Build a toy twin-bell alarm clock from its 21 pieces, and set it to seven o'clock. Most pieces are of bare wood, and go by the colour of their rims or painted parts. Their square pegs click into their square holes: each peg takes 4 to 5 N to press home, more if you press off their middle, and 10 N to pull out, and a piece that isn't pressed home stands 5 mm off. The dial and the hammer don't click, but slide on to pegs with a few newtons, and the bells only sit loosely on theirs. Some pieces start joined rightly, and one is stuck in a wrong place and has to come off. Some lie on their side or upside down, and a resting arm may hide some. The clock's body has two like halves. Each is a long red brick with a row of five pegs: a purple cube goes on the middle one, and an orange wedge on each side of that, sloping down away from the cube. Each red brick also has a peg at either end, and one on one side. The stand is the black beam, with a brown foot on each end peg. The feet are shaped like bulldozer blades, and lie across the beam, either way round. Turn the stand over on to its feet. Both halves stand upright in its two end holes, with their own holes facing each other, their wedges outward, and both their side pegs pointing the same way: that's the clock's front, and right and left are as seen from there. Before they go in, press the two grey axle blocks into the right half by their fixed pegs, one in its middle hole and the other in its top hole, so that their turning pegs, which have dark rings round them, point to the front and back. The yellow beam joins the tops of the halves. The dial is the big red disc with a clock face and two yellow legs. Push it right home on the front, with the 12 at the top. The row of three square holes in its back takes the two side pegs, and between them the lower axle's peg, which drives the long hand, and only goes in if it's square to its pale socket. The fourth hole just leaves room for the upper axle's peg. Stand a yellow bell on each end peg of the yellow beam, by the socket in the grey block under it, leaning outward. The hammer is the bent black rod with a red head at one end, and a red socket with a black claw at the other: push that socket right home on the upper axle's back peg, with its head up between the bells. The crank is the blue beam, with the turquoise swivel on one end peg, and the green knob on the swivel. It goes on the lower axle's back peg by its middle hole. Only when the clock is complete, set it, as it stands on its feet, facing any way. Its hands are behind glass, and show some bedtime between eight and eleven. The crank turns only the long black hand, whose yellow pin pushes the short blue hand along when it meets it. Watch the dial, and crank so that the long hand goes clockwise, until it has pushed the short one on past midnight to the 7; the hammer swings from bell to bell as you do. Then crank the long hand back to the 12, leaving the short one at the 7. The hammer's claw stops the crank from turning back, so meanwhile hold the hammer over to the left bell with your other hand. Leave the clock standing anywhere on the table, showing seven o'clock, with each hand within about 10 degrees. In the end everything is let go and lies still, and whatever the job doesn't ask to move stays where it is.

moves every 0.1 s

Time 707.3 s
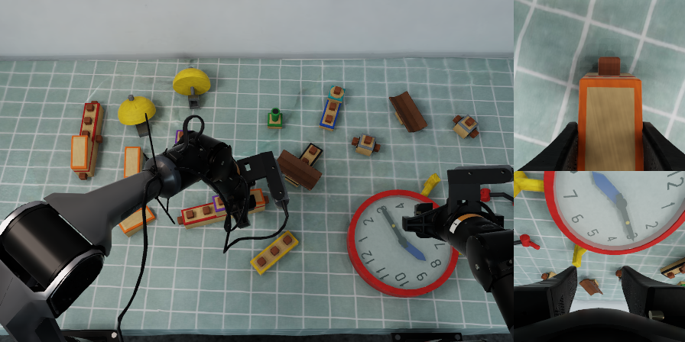C566 R577681313502586552400504498047 L500703326524597505523499403031

R502493503503500500500
R502492503503500499500
R502492503504500499500
R502492503504501500500
R502493503503501499500
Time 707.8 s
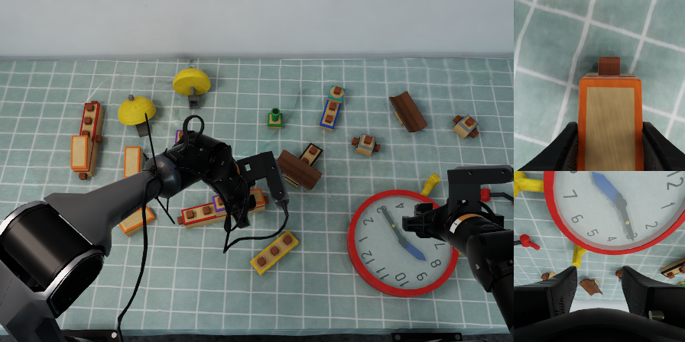C566 R577681313502586552400503499047 L500703326524597505523499403031

R502493503503500499500
R502492503503500499500
R502492503503500499500
R502493503503500499500
R503493503503500499500 L496508495498500503490
R503493502503500499500 L492516491496501505490
R502493502503500499500 L488526486493501507490
R502493503503500499500 L483536481490501510490
R502493502503500500500 L479545476487501512490
R503493503503500499500 L476554472485502514490
R502493503503500499500 L476549474486502514490
R502492502503500500500 L477548474486502513490
R502493502503500500500 L477548474486502513490
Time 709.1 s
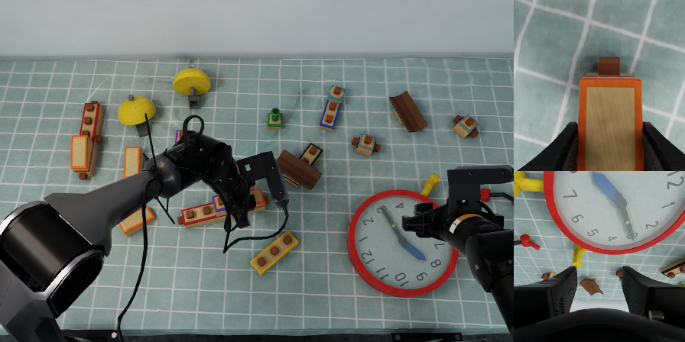C566 R577681313503585552400504499047 L500703326524597505523499403031

R502493503503500500500 L477548474486502513490
R502493503503500500500 L485529483492501509490
R502493503503500499500 L493510493497501504490
R502492503503500499500 L498500498499500501490
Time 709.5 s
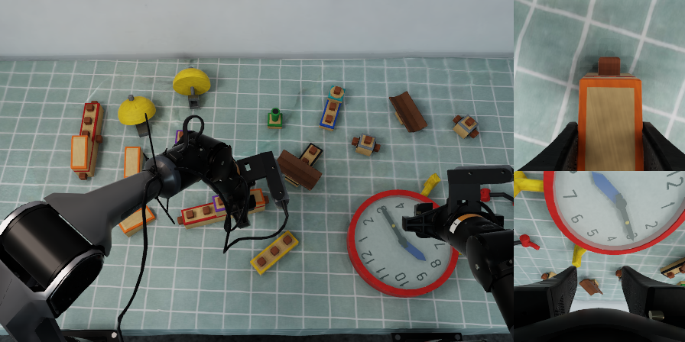C566 R577681313502586552400504498047 L500703326524597505523500403031

R502492503503500500500 L502493503502500499490
R502493503503500499500 L501495501
R502493503503500499500 L500497500
R502492503503501500500 L500497500
R502492503503501500500 L500497500
R502493503503500500500 L500497500
R502492503503500500500 L500497500
R502493503503500500500 L500497500
R502493503503500499500 L500497500
R502492503504500499500 L500497500
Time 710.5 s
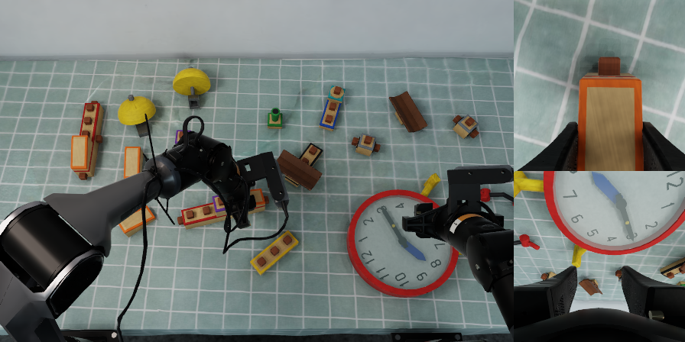C566 R577681313502586552400504498047 L500703326525597505523500403031

R502492503503501500500 L500498500
R502493503503501500500 L500498501
R502492503503500499500 L499498501
R502492503503500499500 L499498501
R502493503503500499500 L499498501
R502492503503500499500 L499498501
R502492503503500500500 L499498501
R503493503503501500500
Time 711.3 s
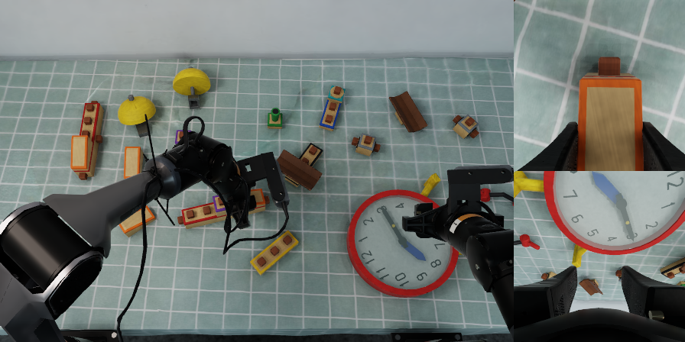C566 R577681313502586552400504498047 L500702326525597506522500403031

R502492503503500500500
R502492503503500499500
R502492503503500500500
R502493503503501500500
R502492503504501500500
R502492503504501500500
R501493503503500500500
R502493503503500500500
R502492503503500499500 L500500501500500500525
R502492503503500499500 L501500501500500500525
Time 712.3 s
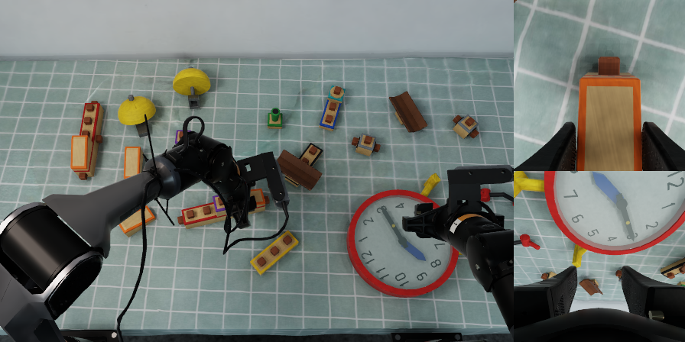C566 R578681313502586552400504498047 L500702326525597506523500403043

R501492503503501500500 L501500501500500500520
R502492503503501500500
R502492503503501500500
R502492503503500499500
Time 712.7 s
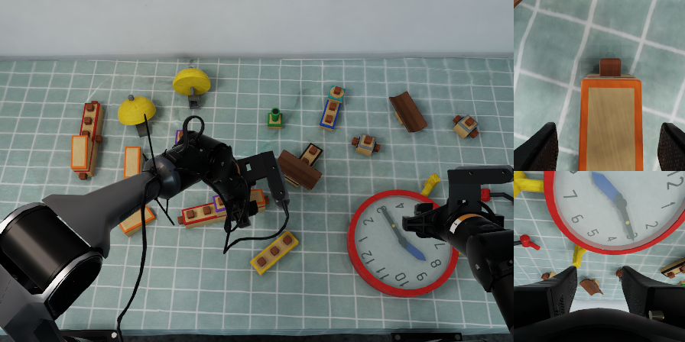C566 R577681313502586552400503499047 L500702326525597506523501403055

R502492503503500499500
R502492503503500499500 L498494499
R503493503503500499500 L496488499
R503493503503500499500 L488477504499495501500
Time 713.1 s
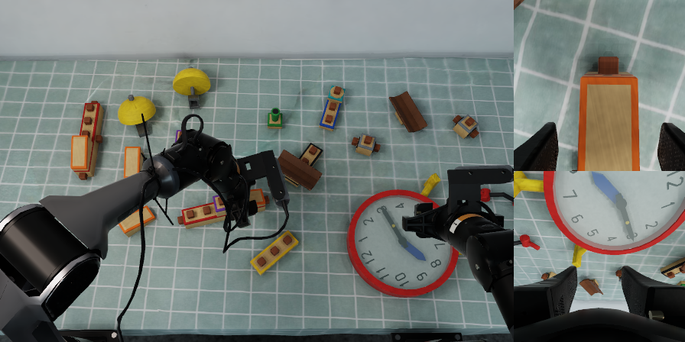C566 R577681313502586552400503499047 L499700326524597506523500403055

R502492503503500499500 L481470509498490501500
R502492503503500499500 L466471520496479502500
R502493503503500500500 L455474527494472504500
R503493503503500499500 L449481529493467504500
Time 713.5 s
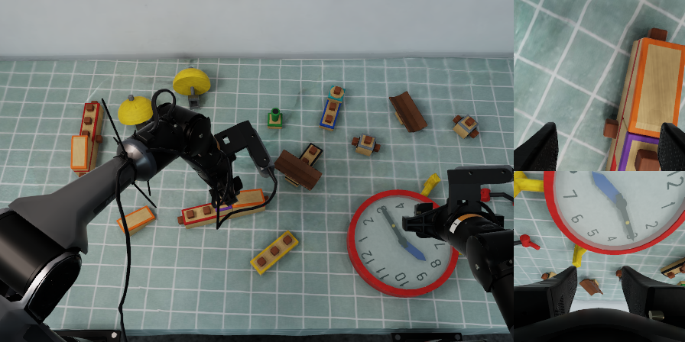C566 R577681313502586552400504499047 L489690333520598507545497411055

R502493503503500499500 L446486528493465505500
R502492503503500500500 L446492525493464504500
R502492503503500500500 L445496523493464504500
R502493503503500500500 L444503520493464505500
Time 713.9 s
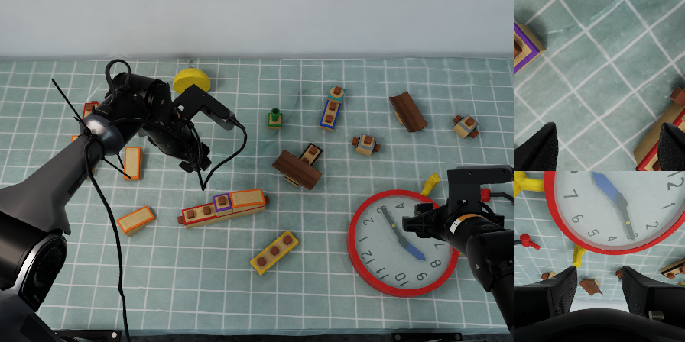C566 R577681313502586552400504498047 L471686342513599508577495436055

R502493503503500500500 L444509517493465505500
R502492503503500499500 L443515514493465505500
R502492503504501499500 L442518512493465504500
R502492503504501500500 L448521508493468504500
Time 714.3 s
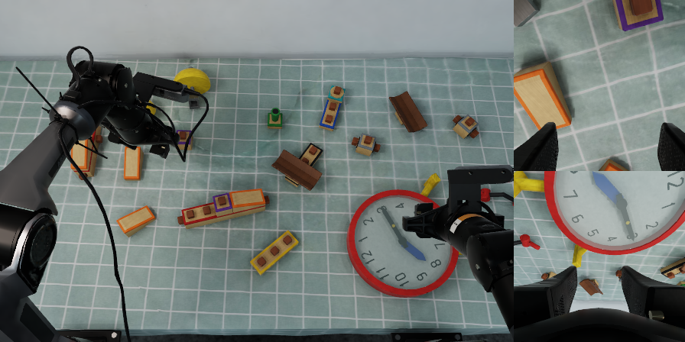C566 R578681313502586552400504499047 L452689348505600505596496472055

R502493503503501500500 L453522505494471503500
R502493503503500499500 L467525502495479503500
R501492503503500499500 L477529501497486502500
R502492503503500499500 L487527499497493501500
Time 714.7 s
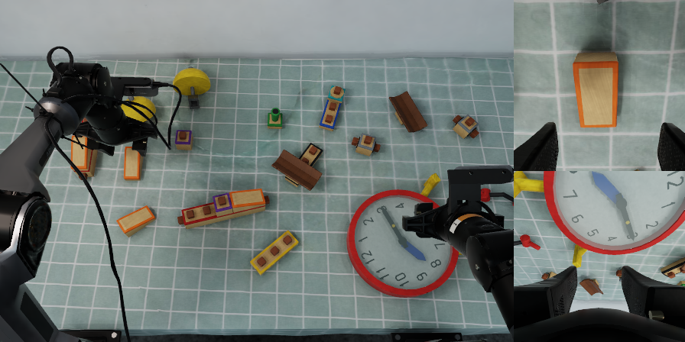C566 R577681313502585552400504499047 L442695349502600501600498495055

R502493503503500499500 L493524498498497501500
R502493503503500499500 L496516498
R502493502503500500500 L498512498
R503493502503500500500 L498510498
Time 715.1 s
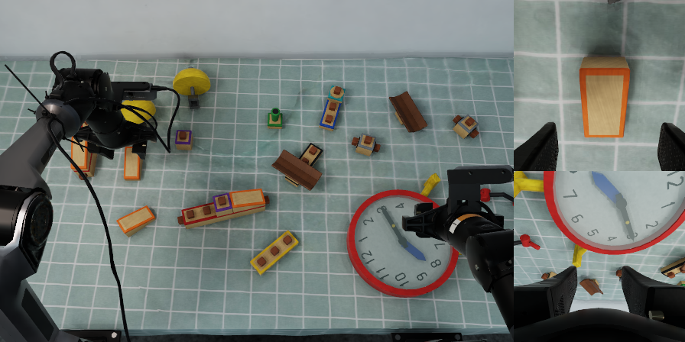C566 R577681313503585552400504499047 L441698349501600501600499496055

R502493503503500499500 L498509498
R502493503503500499500 L498509497
R502492503503500500500 L498509497
R502493503503500500500 L498509497
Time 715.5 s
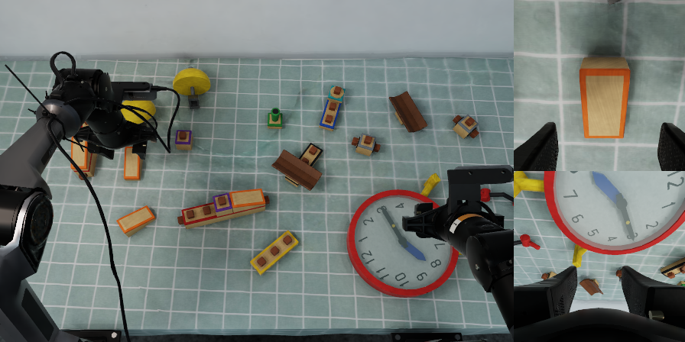C566 R577681313502586552400504498047 L441698349501600501600499496055

R501493502503500500500 L498508498
R502492503503500500500 L498508498
R502492503503500500500 L499507498
R502492503503500499500 L499506498
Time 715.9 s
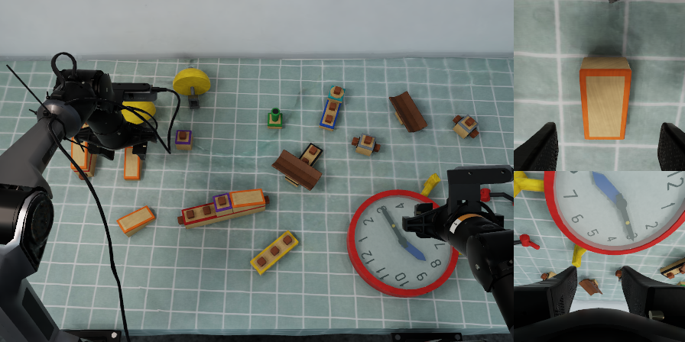C566 R577681313502586552400504498047 L441699349501600501600499496055

R502492503503501499500 L499505498
R502492503504501500500 L499505498
R503492503503501500500 L499505498
R502493503503500499500 L499505499
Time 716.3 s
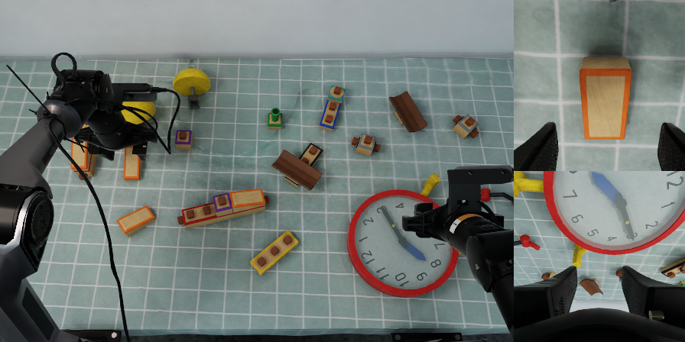C566 R577681313502586552400503499047 L441699349501600501600499496055

R502493503503500499500 L499505499
R502493503503500500500 L499504499
R502493502503500499500 L499504499
R502492503503500499500 L499504499
R502493503503500500500 L499503499
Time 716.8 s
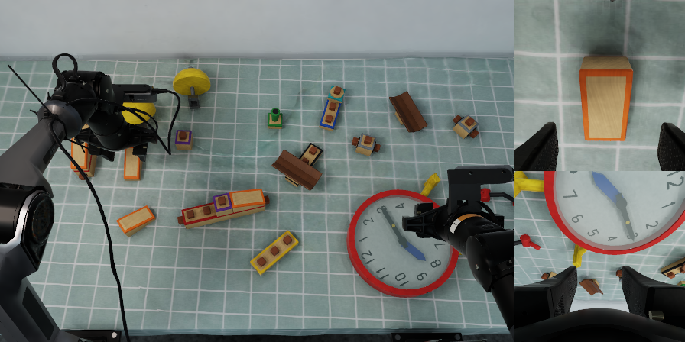C566 R577681313502586552400504499047 L441700349501600500600499496055

R502493503503500500500 L499502499
R501492503503500500500 L499502499
R502492503503500499500 L499502499
R502492503503500499500 L499502499
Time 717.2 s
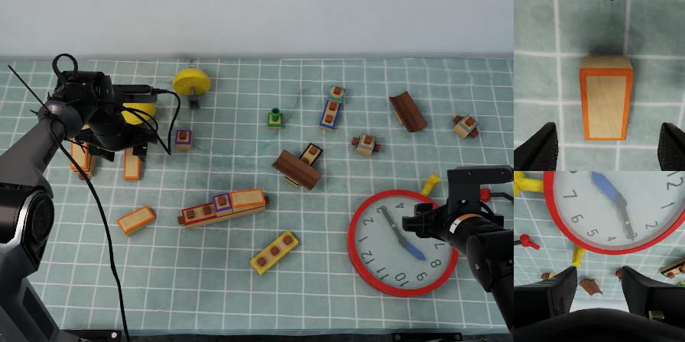C566 R577681313502586552400504498047 L441700349501600500600499496055

R502493503503500500500
R502493503503500500500
R502492503503500499500
R502492503503500499500
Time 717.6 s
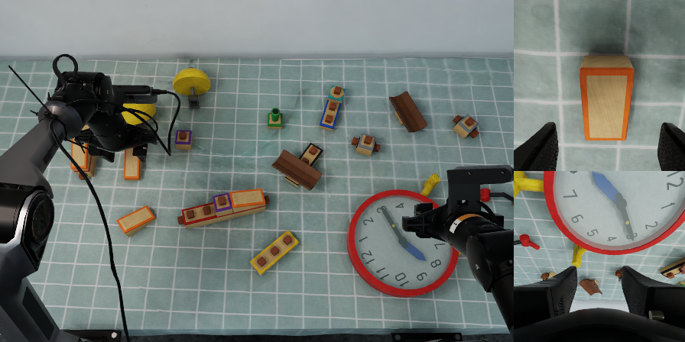C566 R577681313502586552400504498047 L441700348501600500600499496055

R502493503503501500500 L500504500
R502492503503501500500 L500506500
R502492503503500500500 L500509500
R502493503503500499500 L500509500
